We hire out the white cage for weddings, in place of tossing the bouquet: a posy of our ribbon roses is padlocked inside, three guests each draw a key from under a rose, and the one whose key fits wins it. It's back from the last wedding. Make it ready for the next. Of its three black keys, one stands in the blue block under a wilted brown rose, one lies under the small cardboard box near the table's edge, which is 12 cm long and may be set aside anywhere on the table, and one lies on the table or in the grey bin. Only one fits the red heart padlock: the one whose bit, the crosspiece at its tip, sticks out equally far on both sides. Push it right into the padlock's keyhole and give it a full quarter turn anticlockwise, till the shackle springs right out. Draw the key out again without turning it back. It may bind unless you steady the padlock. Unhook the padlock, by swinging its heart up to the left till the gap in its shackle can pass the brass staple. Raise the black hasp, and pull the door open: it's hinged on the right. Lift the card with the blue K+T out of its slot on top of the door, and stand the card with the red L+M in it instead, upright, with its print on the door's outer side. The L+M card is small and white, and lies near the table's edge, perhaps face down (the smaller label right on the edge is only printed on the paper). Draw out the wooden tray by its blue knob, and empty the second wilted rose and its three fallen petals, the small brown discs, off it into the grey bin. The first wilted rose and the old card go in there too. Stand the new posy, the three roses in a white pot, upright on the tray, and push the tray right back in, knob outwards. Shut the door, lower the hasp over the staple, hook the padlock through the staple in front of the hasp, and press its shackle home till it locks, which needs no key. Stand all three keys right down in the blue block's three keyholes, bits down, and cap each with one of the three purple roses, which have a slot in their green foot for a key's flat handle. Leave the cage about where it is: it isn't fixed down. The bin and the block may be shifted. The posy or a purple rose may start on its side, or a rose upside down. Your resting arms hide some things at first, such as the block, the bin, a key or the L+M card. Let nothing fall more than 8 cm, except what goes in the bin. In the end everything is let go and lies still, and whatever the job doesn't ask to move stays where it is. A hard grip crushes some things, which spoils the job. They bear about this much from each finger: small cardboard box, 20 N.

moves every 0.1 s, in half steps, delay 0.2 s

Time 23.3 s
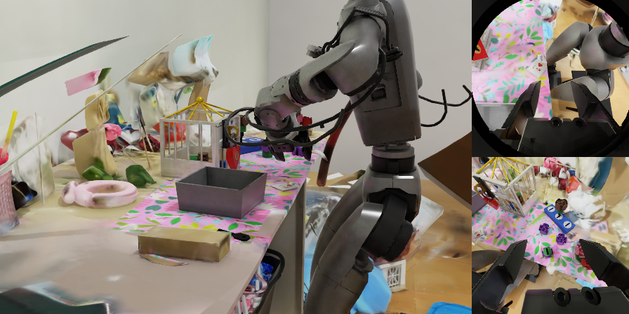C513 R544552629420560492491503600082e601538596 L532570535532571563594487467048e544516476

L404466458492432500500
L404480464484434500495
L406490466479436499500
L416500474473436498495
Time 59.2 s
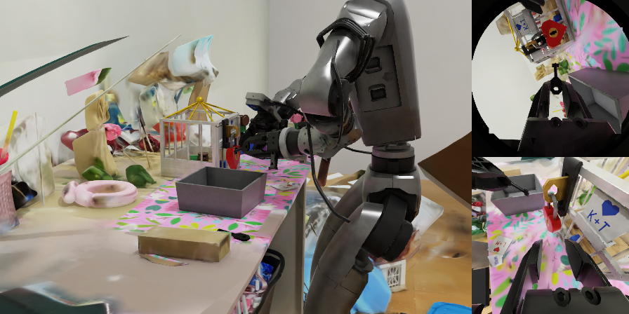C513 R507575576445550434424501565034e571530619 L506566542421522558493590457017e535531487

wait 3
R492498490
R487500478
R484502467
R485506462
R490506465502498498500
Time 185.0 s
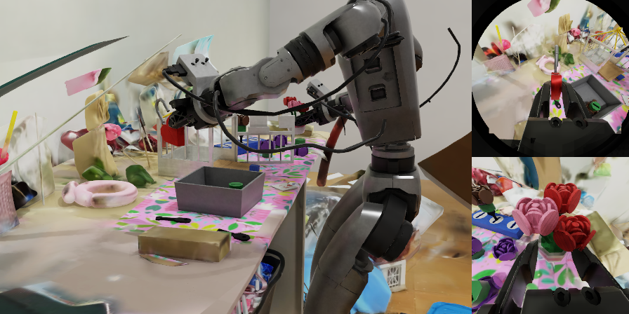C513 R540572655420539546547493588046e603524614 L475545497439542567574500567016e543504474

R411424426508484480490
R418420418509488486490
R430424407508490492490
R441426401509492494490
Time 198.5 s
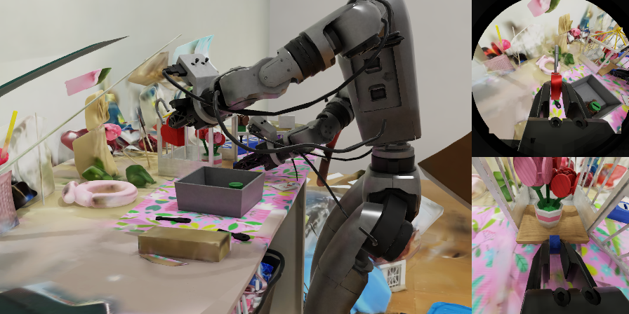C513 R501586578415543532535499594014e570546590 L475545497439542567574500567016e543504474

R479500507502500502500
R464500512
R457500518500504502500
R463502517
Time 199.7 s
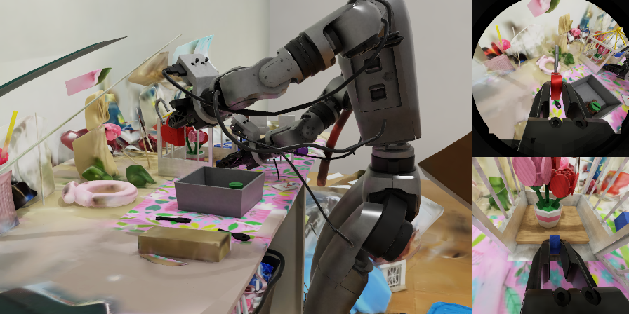C513 R491586581414540532534497594014e562544588 L475545497439542567574500567016e543504474

hold
hold
hold
hold
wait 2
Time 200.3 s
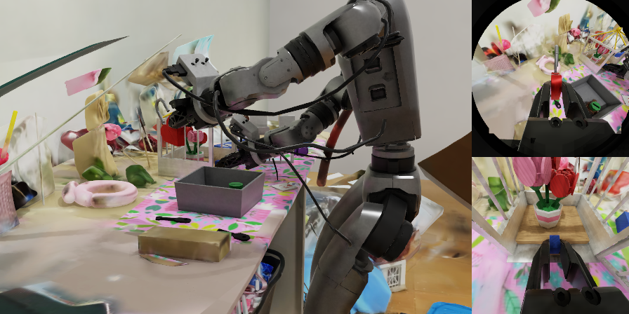C513 R490586582415541532535498594014e562544588 L475545497439542567574500567016e543504474

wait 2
R496500501
R495500503
R495500503
hold
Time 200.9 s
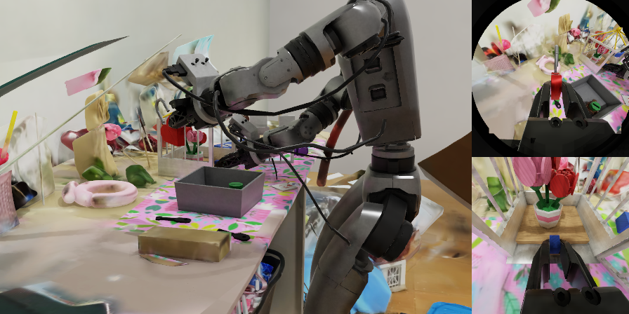C513 R490586582415541533535498594014e561544588 L475545497439542567574500567016e543504474

hold
hold
R500500500500500502514
R500500500500500502514
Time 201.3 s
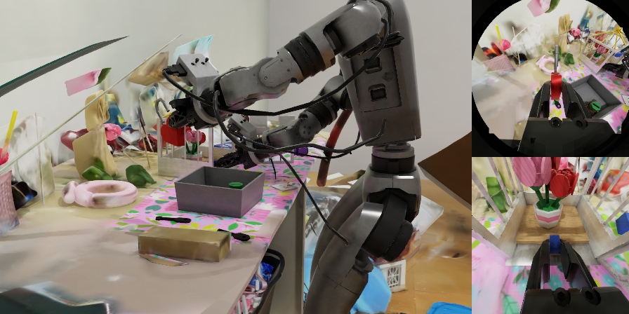C513 R490586582415541533535498594014e561544588 L475545497439542567574500567016e543504474

R499498496498498502510
R496494493
R496494493
R497494495
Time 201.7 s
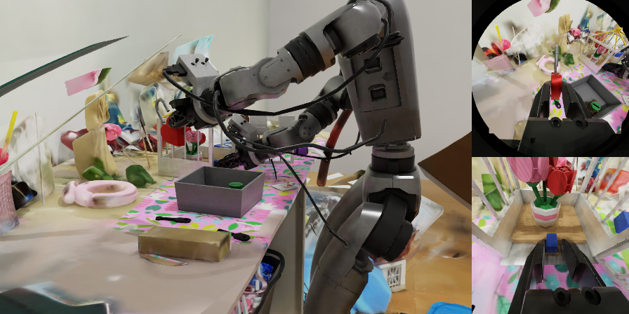C513 R490587583416541534536497593026e561544588 L475545497439542567574500567016e543504474

R508488492
R520482487
R542462478504496501500
R555444473509494502500
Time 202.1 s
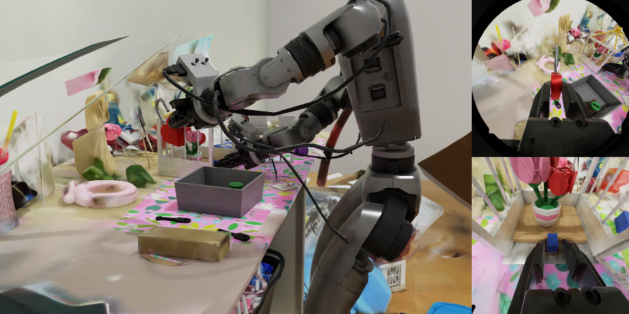C513 R491586583416542533536497593027e562544589 L475545497439542567574500567016e543504474

R561412480520480498494
R563390488529470493494
R562380511523452491488
R562386519508442488488
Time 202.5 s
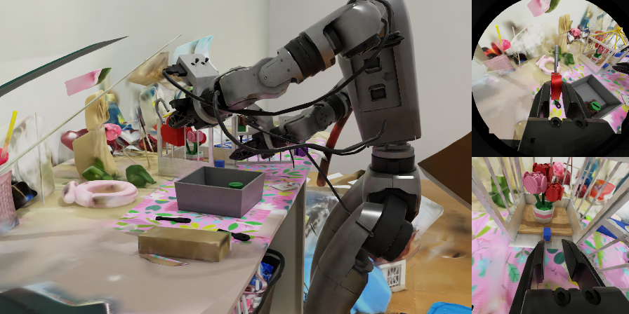C513 R500577582415541534531487594024e569543598 L475545497439542567574500567016e543504474

R555396537492436490491
R550402538477432491500
R543418546467432497500
R537422545460434503500
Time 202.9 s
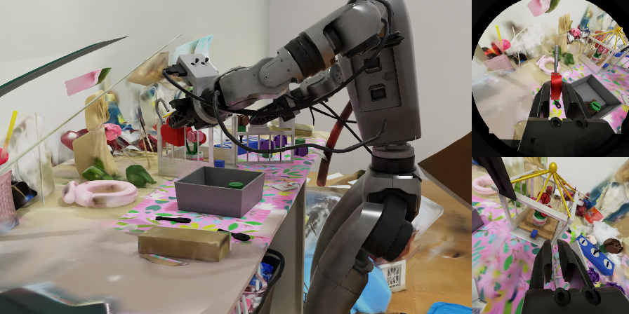C513 R509561589412545513502476597010e576532618 L475545497439542567574500567016e543504474

R537440547454436514500
R544452558456438522500
R565490553467452528500
R585520551481466527500
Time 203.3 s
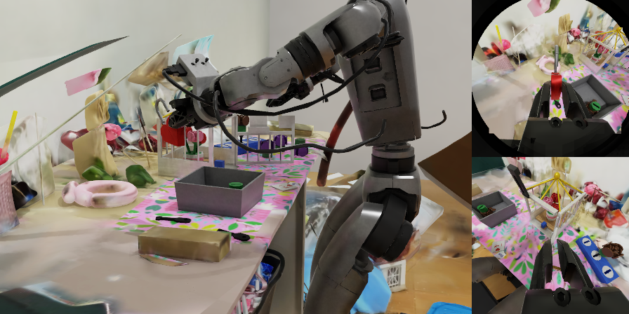C513 R522553600420548463458501591009e587500630 L475545497439542567574500567016e543504474

R590548525497486521500
R587560511507498515500
R548546493510500508500
R510528488509500504500
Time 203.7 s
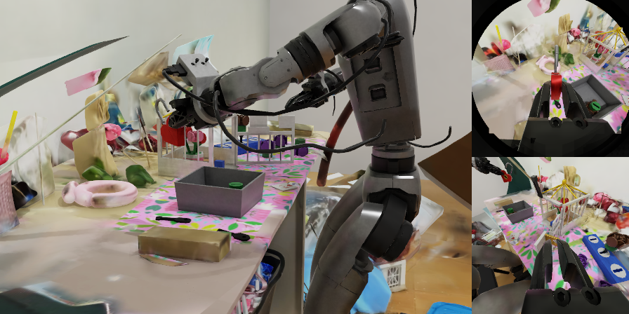C513 R534557606422531446445506583009e593507627 L475545497439542567574500567016e543504474

R483512479506498501500
R475508471
R486504464
R499504461
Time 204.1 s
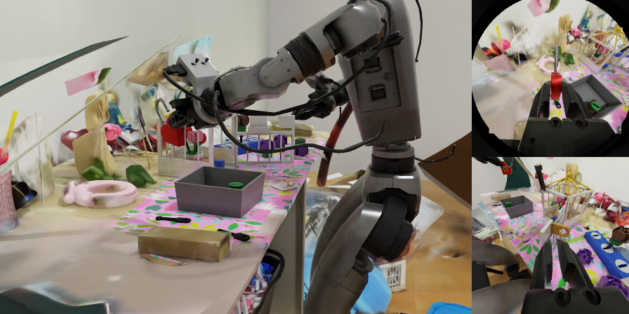C513 R535562604420530448446501584009e595512625 L475545497439542567574500567016e543504474

R506502456502496498500
R507500451502494500500
R502500438502492500500
R500500428502492500500
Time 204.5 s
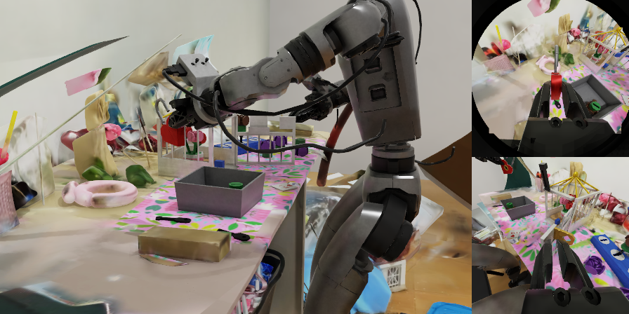C513 R533562597420531448445500584009e595513625 L475545497439542567574500567016e543504474

R491500422502490498500
R484500422500490500500
R478502429500492500500
R478502437502494498500
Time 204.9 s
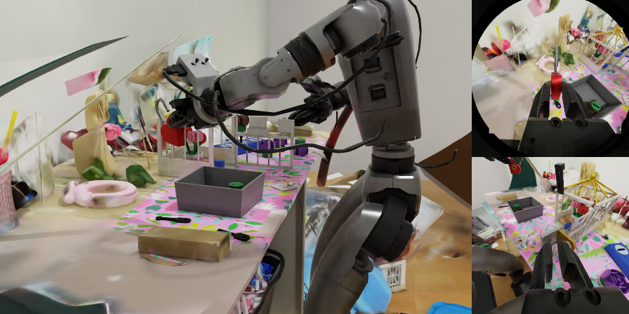C513 R532562588422531446443500582009e594515624 L475545497439542567574500567016e543504474

R484502456502494498500
R491502469
R498500484
R502498491
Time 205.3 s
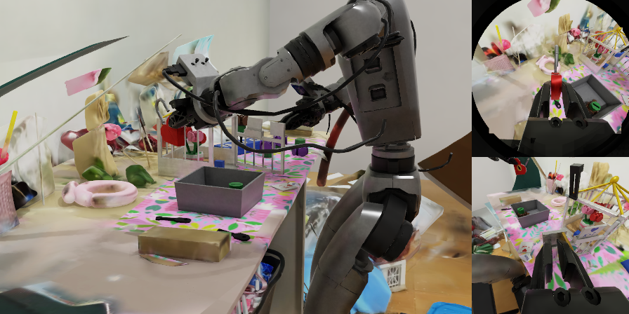C513 R526563576424531443440500580009e591521623 L475545497439542567574500567016e543504474

R503496497
R503496497
R503496497
R503496497
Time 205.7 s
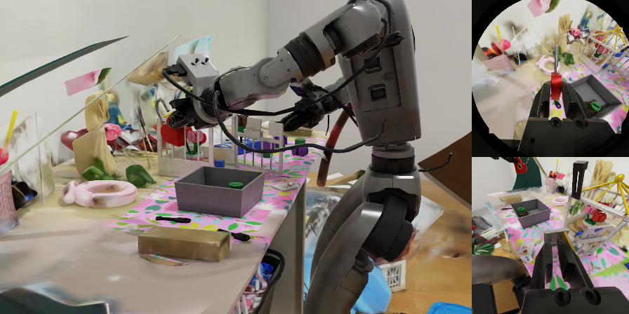C513 R526563575425532443439500580009e591522623 L475545497439542567574500567016e543504474

R503496497
R503496497
R503496497
R502496498
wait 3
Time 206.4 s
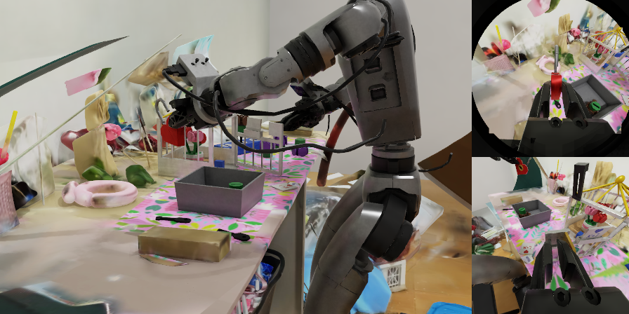C513 R526563575425531442439500579009e591522623 L475545497439542567574500567016e543504474

hold
R508490506
R515480513
R515466529498498502500
R508456543497496505500
R475466561492490508525
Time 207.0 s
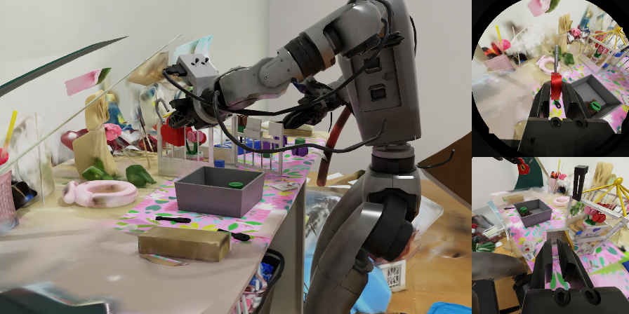C513 R528561576426532442438499578009e591519624 L475545497439542567574500567016e543504474

R444480572488484511525
R435496574488486511532
R444502568491490506520
R462502552495496503517
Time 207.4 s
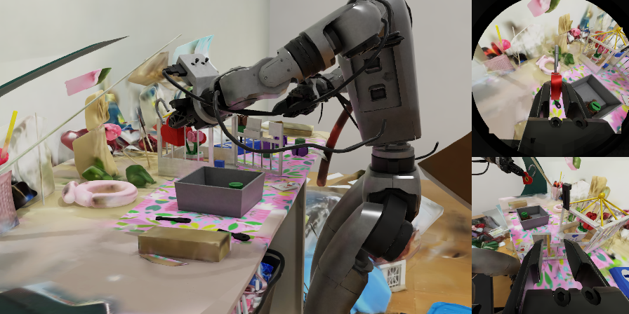C513 R524556585430526433431499572036e589515627 L475545497439542567574500567016e543504474

R472500539497500503507
R483498524
R487496517
R490494512
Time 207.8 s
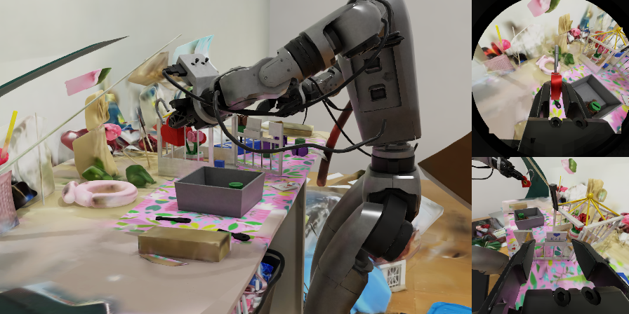C513 R519557592434522429427500568057e584519626 L475545497439542567574500567016e543504474

R490494510
R490494510
R490496510
R490496510
R490494510
R490494508
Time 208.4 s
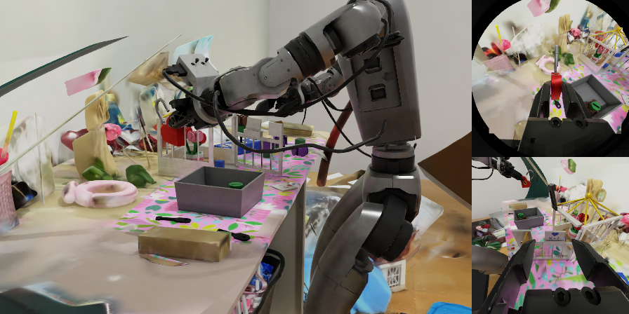C513 R519557592434522428427500568057e584519626 L475545497439542567574500567016e543504474

R490494508
R490494508
R490494508
R490494508
R490494508
R490494508
R492494508
R495496505
R497498503
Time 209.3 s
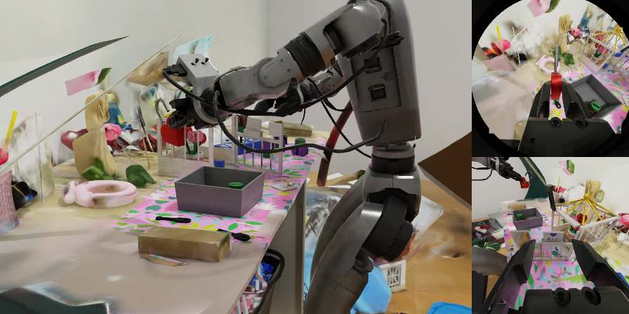C513 R518557593433521429427500569057e584519626 L475545497439542567574500567016e543504474

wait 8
R497508497
R494514491
R488524482
R488534476
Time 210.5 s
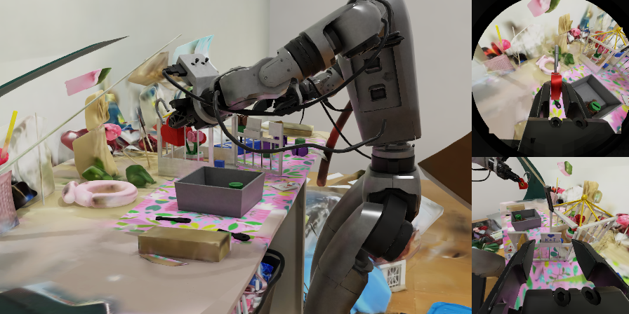C513 R516556593432520430428500570057e583520626 L475545497439542567574500567016e543504474

R488530474
R488524476
R491514479
R494512483
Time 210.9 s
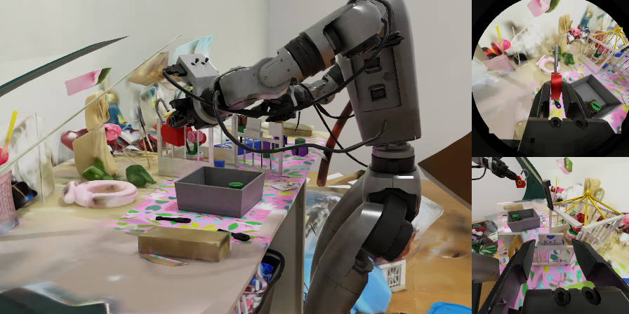C513 R513560590431520430429500570057e581524624 L475545497439542567574500567016e543504474

R499508488502496498495
R502506491500496498495
R503504495500498500490
R503504495500498500490
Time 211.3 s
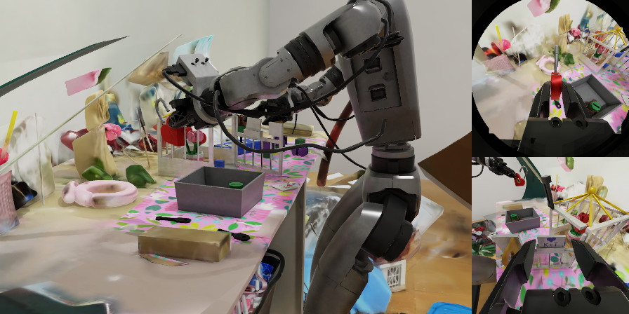C513 R512561588432521430429500570054e579526623 L475545497439542567574500567016e543504474

R503502493500498500490
R503502495502498500490
R502502498502500500490
R502502498502500500490
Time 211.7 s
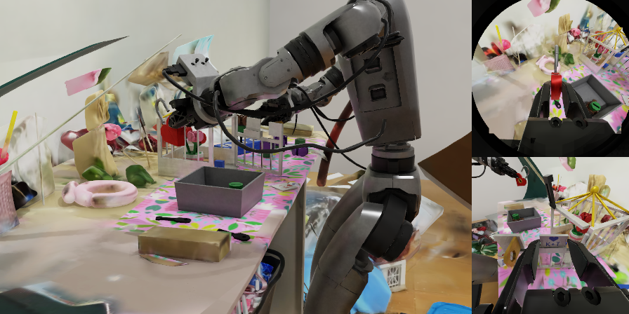C513 R512562588433520429428501569042e579526623 L475545497439542567574500567016e543504474

R502502500502500500495
R502502500502500500495
R502502500502500502495
R502502500502500502505
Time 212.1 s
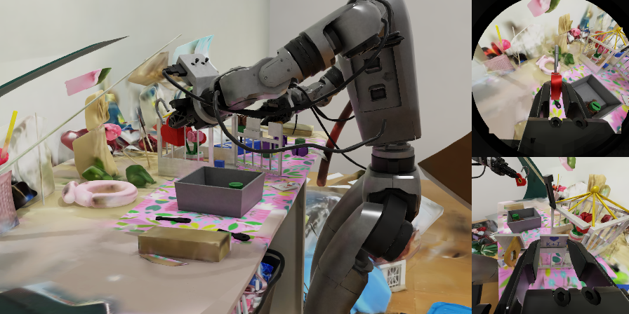C513 R512562587432520429428501569041e579526623 L475545497439542567574500567016e543504474

hold
hold
R502492500
R502482500
R502466498
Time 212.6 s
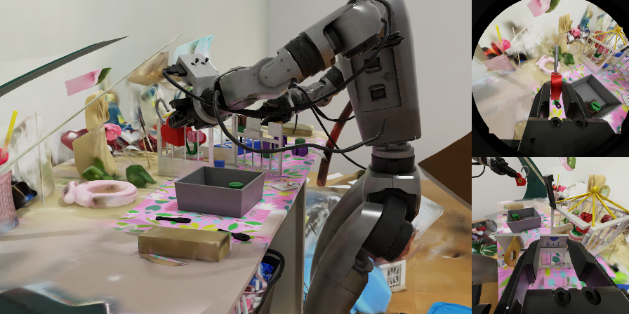C513 R512562587432521429428500569041e579525623 L475545497439542567574500567016e543504474

R501456496500500498500
R503452458502506483500
R511454420506510470500
R501470379509506465500
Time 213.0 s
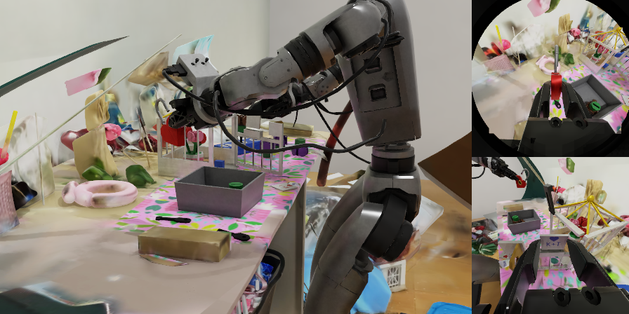C513 R512556588431523431429499570041e580522626 L475545497439542567574500567016e543504474

R491486361508500470500
R475512360507492478500
R468530368506488482500
R456546379508486490500
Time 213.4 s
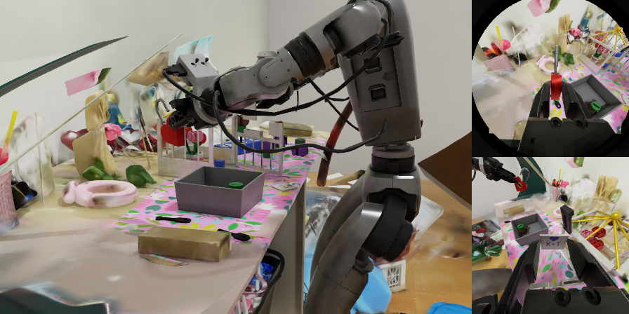C513 R508550568432535435432506573041e573520626 L475545497439542567574500567016e543504474

R450554388509486496500
R449560401509486504500
R449560409508486508500
R459554427507486511500
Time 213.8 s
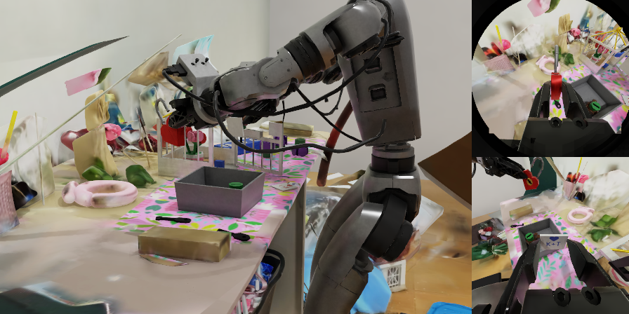C513 R500555546439539430427508568041e556531613 L475545497439542567574500567016e543504474

R466546440507488511500
R479532462504492509500
R487518468502492508500
R496506482501494506519
